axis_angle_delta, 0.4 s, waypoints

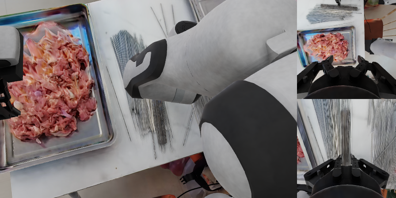R 394 -115 52, -1 16 -99, 0 -99 -16, 26. L 329 231 312, 0 -2 -100, -100 -3 0, 85. Camera 59 -33 845, 38 -5 -92, -13 -99 -1

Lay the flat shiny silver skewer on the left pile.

right position: 0.2 1.1 -2.7; rotation: -0.51 -0.72 -0.46 0.3
